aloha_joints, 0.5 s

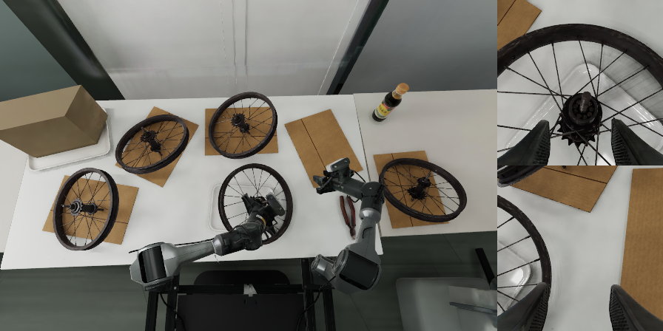R joints -27 82 -51 51 60 -77, 318 -299 197, 51 48 -71, 47 -85 -23, 44. L joints -75 99 -80 34 56 -37, 210 -80 199, 55 -22 -81, -73 -60 -33, 44. Camera 0 -10 1193, 34 -2 -94, -3 -100 1
[-1.308, 1.728, -1.389, 0.588, 0.969, -0.640, 0.44, -0.478, 1.440, -0.894, 0.886, 1.050, -1.339, 0.44]

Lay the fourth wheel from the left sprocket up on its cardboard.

[-1.322, 1.775, -1.457, 0.572, 1.044, -0.592, 0.44, -0.431, 1.393, -0.865, 0.951, 1.012, -1.231, 0.44]
